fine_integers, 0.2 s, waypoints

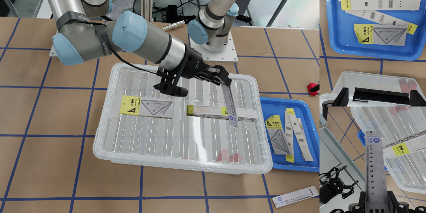R 523 220 366, 1 84 -54, -58 -43 -69, 34. L 530 573 268, -1 -32 -95, 100 0 -1, 88. Camera 870 7 830, -49 6 -87, 2 100 6
52326,22009,36583,-20535,6603,3534,3425,53012,57299,26787,20500,20528,-3428,8765

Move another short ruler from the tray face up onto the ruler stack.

52410,21555,31579,-22048,976,204,2339,53328,57747,22413,22107,22303,-49,8776
